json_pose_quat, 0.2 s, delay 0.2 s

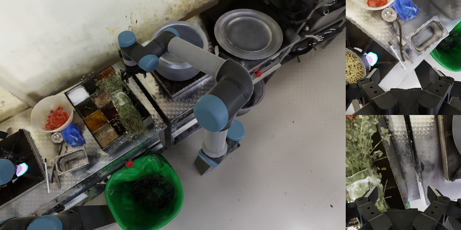R 481 -164 248, -3 4 -100, -10 -99 -4, 85. L 326 470 320, 1 -2 -100, -66 -75 1, 85. Camera -156 -51 1214, 34 -18 -92, -47 -88 0
{"right": {"position": [0.481, -0.164, 0.248], "rotation": [0.019, -0.998, 0.052, 0.018], "gripper": 0.085}, "left": {"position": [0.326, 0.470, 0.320], "rotation": [0.008, 0.935, -0.354, 0.009], "gripper": 0.085}}

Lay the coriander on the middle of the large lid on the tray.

{"right": {"position": [0.440, -0.037, 0.218], "rotation": [-0.002, -1.000, -0.011, -0.001]}}
